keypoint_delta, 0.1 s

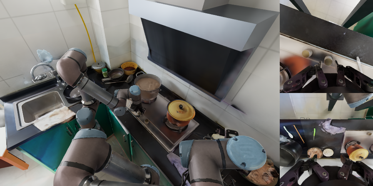R 364 594 216, 36 89 28, -62 0 79, 87. L -2 944 734, 11 99 9, -85 5 53, 52. Camera 999, 0 69 72, 100 0 0

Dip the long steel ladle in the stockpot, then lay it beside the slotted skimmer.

L494493495509500512516496507
